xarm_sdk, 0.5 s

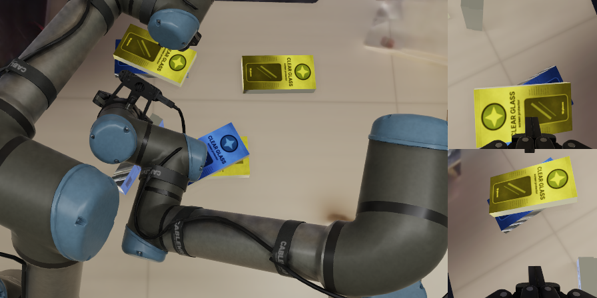R 412 140 153, 53 3 -85, -43 -85 -30, 0. L 562 64 161, -1 34 -94, 43 85 30, 0. Camera 1 -1 1236, 28 -6 -96, -1 -100 6
right.set_servo_cartesian([411.8, 140.4, 152.8, -160.6, -26.2, -35.6])
right.set_gripper_position(3)
left.set_servo_cartesian([561.6, 64.0, 160.9, 162.3, -9.0, 156.4])
left.set_gripper_position(4)

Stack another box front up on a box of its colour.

right.set_servo_cartesian([440.7, 135.5, 133.9, -164.9, -28.9, -33.7])
left.set_servo_cartesian([584.1, 64.3, 141.7, 166.8, -8.6, 155.7])
left.set_gripper_position(0)
